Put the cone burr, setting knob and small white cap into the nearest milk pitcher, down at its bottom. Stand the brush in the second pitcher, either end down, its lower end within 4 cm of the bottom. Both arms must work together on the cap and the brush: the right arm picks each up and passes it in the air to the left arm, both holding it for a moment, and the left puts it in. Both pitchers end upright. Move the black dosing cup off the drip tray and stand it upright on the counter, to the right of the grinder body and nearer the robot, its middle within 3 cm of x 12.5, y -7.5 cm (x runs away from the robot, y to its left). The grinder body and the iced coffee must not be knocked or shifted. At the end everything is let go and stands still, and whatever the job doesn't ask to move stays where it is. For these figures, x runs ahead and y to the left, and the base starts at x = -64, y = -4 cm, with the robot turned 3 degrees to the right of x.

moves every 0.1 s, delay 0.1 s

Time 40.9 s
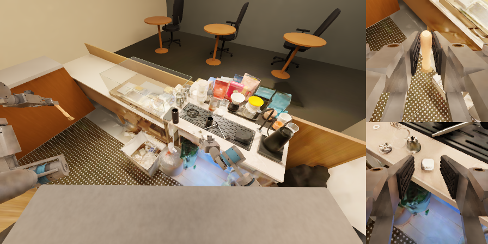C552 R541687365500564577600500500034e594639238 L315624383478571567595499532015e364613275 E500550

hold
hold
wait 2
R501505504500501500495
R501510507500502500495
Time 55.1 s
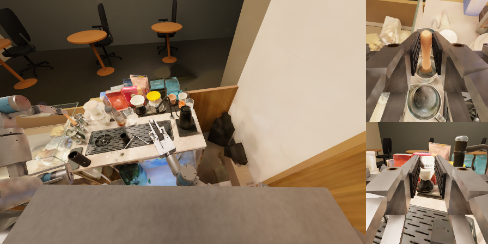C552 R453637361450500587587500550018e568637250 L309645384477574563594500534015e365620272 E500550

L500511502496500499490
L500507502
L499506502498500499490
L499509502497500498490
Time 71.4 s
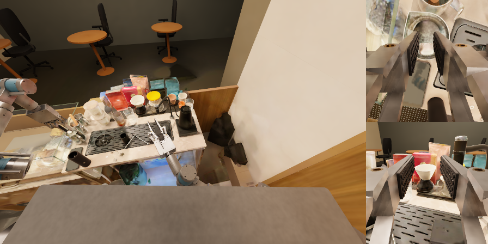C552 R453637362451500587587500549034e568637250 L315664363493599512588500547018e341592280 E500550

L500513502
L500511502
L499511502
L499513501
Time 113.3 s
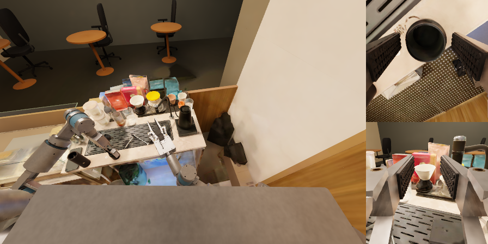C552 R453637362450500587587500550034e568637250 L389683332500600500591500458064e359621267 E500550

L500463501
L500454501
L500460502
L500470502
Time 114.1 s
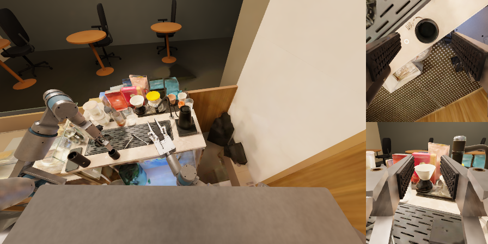C552 R453637362450500587587500550034e568637250 L389662333500600501591501458064e359615277 E500550

hold
hold
hold
hold
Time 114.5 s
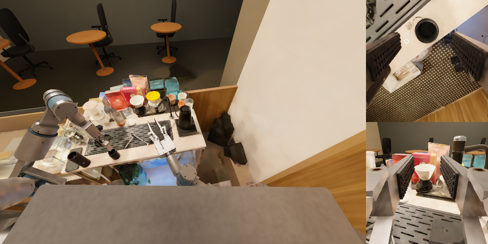C552 R453637362450500587587500550034e568637250 L389662333500600501591501458064e359615277 E500550

hold
hold
hold
hold
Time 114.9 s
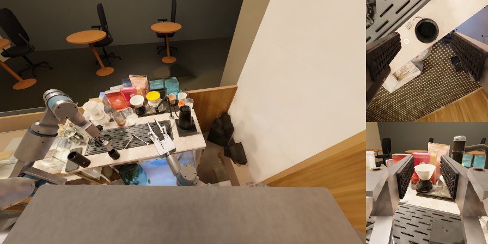C552 R453637362450500587587500550034e568637250 L389662333500600501591501458064e359615277 E500550

hold
hold
hold
hold
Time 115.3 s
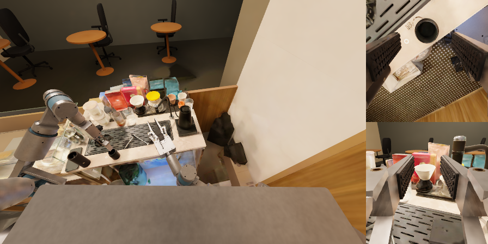C552 R453637362450500587587500550034e568637250 L389662333500600501591501458064e359615277 E500550

done
